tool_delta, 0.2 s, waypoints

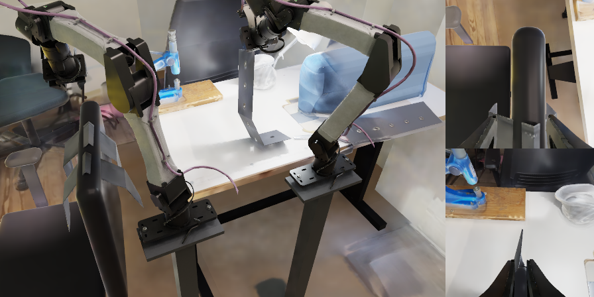R 73 480 1054, -34 62 71, 90 -1 44, 8. L -410 525 884, -11 90 42, 96 -1 28, 37. Camera 802, 0 65 76, 100 0 0

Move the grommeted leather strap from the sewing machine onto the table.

R489481525491514507492 L500500499500500500501
